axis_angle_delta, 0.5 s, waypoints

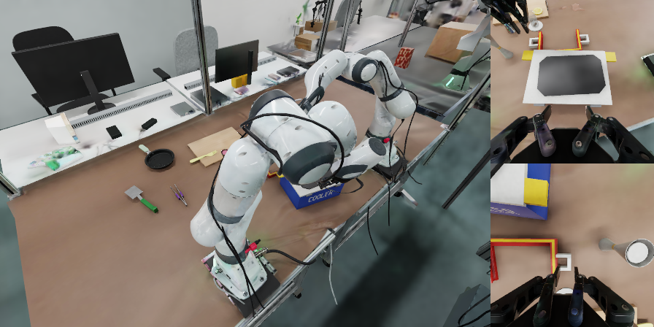R 309 115 87, 0 0 -100, 20 98 0, 32. L -55 10 146, 36 -12 -92, -30 -96 0, 75. Camera -352 753 964, 55 -46 -70, -64 -77 0

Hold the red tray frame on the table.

right position: -0.1 0.1 0.0; rotation: -0.48 -0.19 -0.86 0.2; gripper: 3.2
left position: 1.1 -0.4 -0.8; rotation: -0.10 -0.81 -0.58 2.1; gripper: 7.5
